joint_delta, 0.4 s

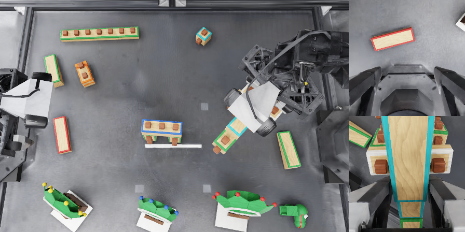R joints -11 -13 23 -5 82 -57, 70 -192 204, 6 -5 -100, 68 73 0, 31. L joints -1 -39 40 0 81 0, -1 276 213, -1 -13 -99, -100 0 1, 56. Camera -156 -1 806, 29 0 -96, 0 -100 0

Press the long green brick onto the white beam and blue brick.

R493484627497386588469 L500500500500500500501
